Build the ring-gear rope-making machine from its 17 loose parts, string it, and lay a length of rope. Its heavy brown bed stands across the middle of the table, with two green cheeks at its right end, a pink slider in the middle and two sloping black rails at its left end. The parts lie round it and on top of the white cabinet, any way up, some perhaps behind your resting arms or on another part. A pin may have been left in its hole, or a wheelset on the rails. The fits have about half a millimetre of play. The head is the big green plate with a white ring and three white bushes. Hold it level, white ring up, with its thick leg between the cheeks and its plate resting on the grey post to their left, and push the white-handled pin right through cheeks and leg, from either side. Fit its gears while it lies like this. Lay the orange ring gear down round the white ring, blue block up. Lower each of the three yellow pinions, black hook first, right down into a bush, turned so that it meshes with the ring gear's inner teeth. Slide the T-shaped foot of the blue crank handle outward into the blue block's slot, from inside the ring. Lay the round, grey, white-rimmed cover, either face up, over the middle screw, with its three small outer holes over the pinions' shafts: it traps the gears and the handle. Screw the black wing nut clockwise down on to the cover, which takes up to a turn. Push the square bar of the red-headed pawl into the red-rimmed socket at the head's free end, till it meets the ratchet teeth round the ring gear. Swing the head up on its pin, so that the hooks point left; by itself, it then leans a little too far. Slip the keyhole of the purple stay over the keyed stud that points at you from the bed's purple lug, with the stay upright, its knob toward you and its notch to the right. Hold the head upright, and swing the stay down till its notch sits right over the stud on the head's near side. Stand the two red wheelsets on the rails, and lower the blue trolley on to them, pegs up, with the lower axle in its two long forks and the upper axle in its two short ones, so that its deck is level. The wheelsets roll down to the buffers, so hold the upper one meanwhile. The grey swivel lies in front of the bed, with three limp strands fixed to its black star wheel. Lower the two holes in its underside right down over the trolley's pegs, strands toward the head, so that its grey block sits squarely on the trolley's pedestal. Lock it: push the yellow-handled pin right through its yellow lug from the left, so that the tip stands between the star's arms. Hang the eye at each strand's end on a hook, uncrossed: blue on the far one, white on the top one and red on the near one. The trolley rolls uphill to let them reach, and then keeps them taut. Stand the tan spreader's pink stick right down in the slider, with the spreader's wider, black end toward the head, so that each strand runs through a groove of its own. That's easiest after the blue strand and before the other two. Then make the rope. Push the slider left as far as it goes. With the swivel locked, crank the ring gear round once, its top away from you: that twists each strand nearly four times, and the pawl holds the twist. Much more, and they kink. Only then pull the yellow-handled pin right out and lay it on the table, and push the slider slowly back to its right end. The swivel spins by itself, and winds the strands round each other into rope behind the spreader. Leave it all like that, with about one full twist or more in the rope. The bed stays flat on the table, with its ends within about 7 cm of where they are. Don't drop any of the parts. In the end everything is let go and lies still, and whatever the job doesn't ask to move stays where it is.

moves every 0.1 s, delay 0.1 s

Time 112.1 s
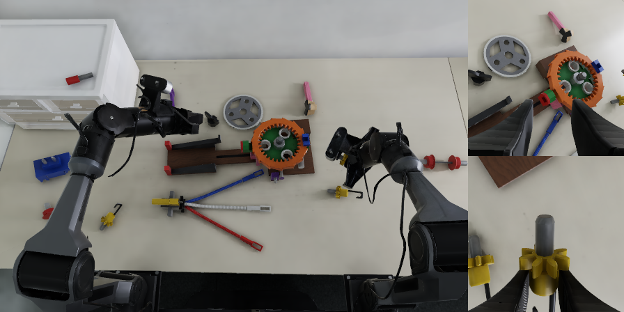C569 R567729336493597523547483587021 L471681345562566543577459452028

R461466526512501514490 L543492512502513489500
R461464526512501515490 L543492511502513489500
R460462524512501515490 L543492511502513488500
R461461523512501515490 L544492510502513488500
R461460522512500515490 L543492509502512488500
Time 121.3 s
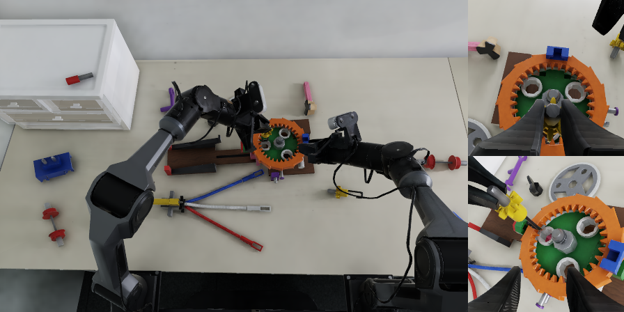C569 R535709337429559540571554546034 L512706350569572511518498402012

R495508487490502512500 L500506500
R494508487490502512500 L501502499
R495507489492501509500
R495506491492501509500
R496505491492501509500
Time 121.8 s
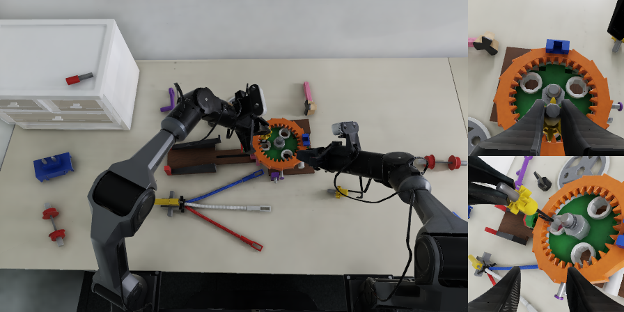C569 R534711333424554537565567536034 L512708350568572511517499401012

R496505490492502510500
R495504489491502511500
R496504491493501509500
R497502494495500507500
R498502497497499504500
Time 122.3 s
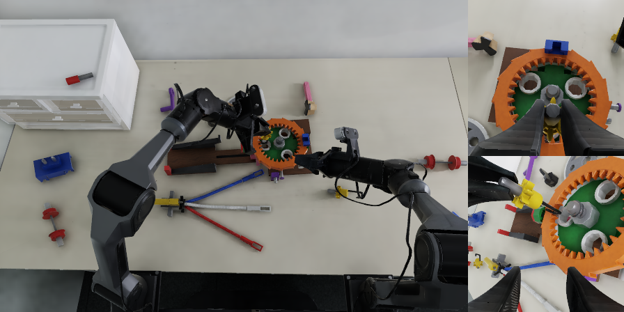C569 R532712330421549536560575528034 L512708349569572510517498401012

R499502498498499503500
R499502498498499503500
R499502497498499503500
R499501497
R499501498
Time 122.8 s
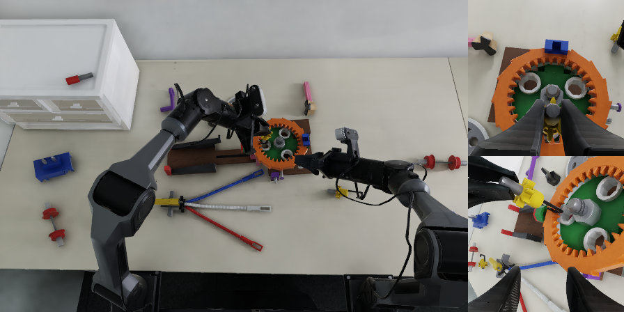C569 R532712330419548535558577527034 L512708349569572510517498401012

hold
hold
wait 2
L500504501
L501507502
L501510502
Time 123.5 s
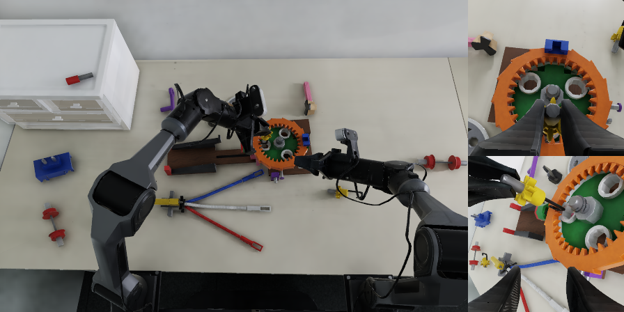C569 R532713329419547535557578527034 L512709350569572510517498401012

L501511501
L501514500
L501515500
L500513500
L500512500
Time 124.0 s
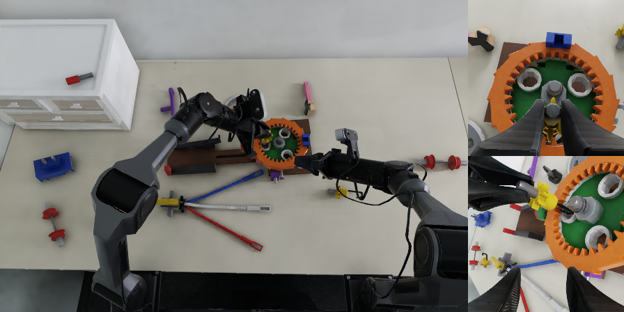C569 R532713329419547535557578527034 L512714350569572510517498401012

L500510500
L500509500
L500509500
L500508500
L500508500
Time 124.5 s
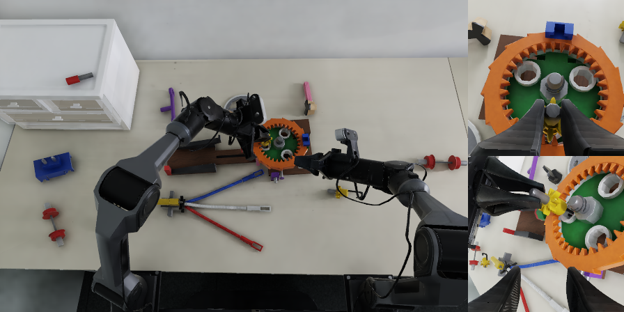C569 R532713329419547535557578527034 L512718350569572510517498401012

L500506500
L500503500
hold
hold
hold
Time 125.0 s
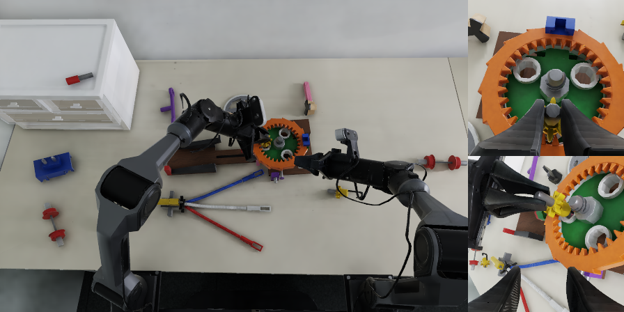C569 R532713329419547535557578527034 L512720350569572510517498401012

L500502500500501498490
L499504500500501497490
L499507500
L498508500
L498509501
L498511501
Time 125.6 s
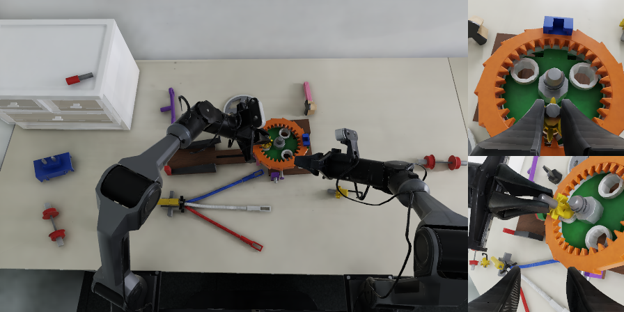C569 R532713329419547535557578527034 L513721349571570510516498401012

L498511501
L499514499
L499516499
L499516499
L499515499
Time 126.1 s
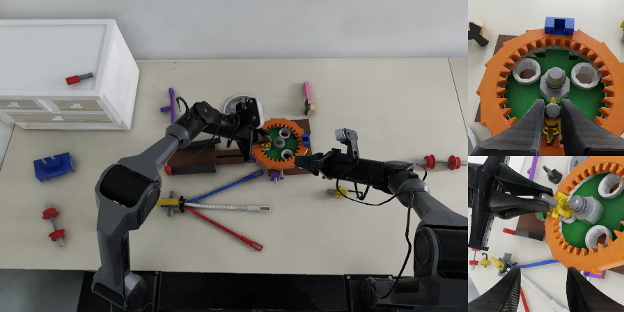C569 R532713329419547535557578527034 L512722350572569511516499401012

L500515499
L499515499
L499515499
L500515499
L500515499
L499515499
L499515499
L500515499
L500515499
L500514499
L499515499
L499513499
L500512499499500503490
L499511499499500503490
L499510499499500503490
L500509499499500503490
L500508499500500503490
L500502500500501502490
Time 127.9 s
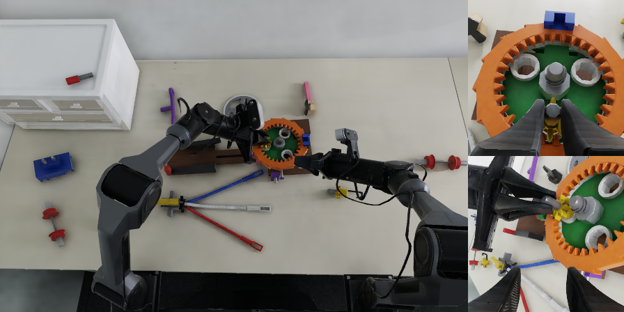C569 R532713329419547535557578527034 L512724349571570510516498401012

L499495500501503501490
L498493501500506500490
L498492500500509498490
L498492501499500498490
L499492501499490499490
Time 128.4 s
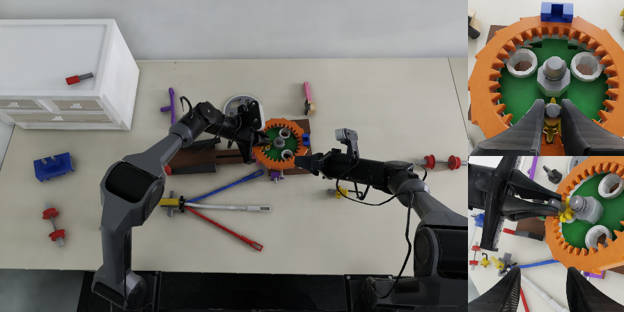C569 R532713329419547535557578527034 L512726349570571507512498401012

L499492502499489500490
L499492500500493501490
L499491501501500500490
L498490500502505499490
L498490500502505499490
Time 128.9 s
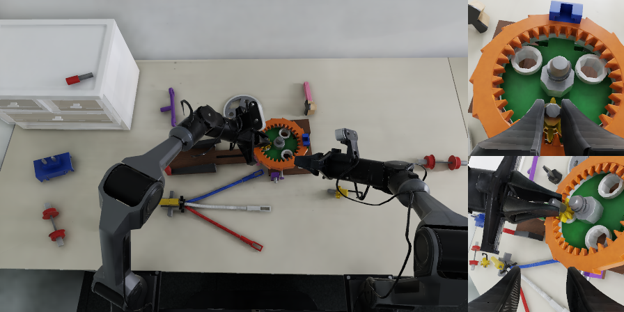C569 R532713329419547535557578527034 L512726350569571512520497402012

L499490500501504499490
L499491500501503499490
L499492500
L499492500
L500493500
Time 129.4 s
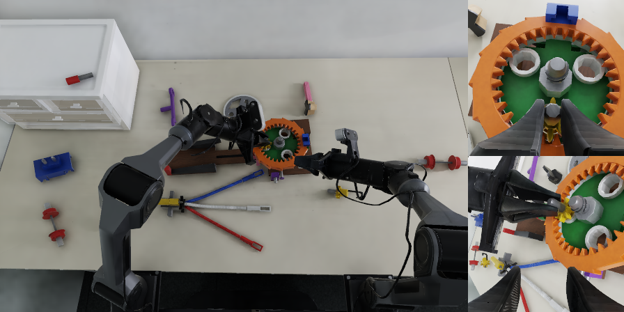C569 R532713329419547535557578527034 L512725349570571510517498402012

L500494500
L500495500
L500496500
L500497500
L500498500
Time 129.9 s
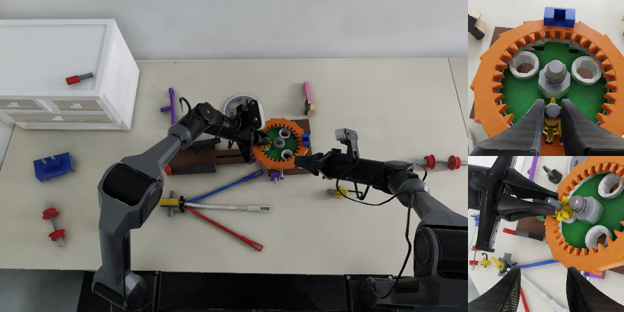C569 R532713329419547535557578527034 L512724349570571510516498401012

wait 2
L500502500
L500503500
L500505500
L500507500
L499508500
L499510500
